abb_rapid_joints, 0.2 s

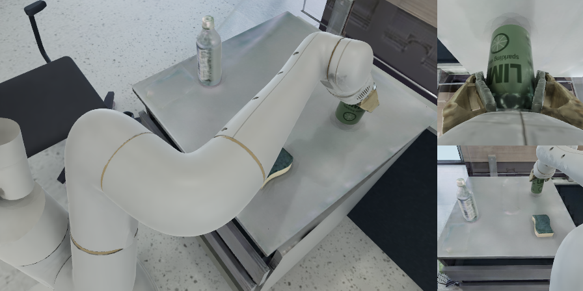R joints 20 20 -7 71 -11 49 -159, 759 -188 95, 64 -1 -77, 3 100 1, 68. Camera 170 -408 669, 34 45 -83, 80 -61 0
MoveAbsJ [20.4,20.4,-7.0,71.1,-10.9,48.7,-159.5], vmax, fine, tool0;
g_MoveTo 68.5;

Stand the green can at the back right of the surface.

MoveAbsJ [19.9,20.5,-7.0,72.1,-11.1,47.4,-159.3], vmax, fine, tool0;
g_MoveTo 28.5;
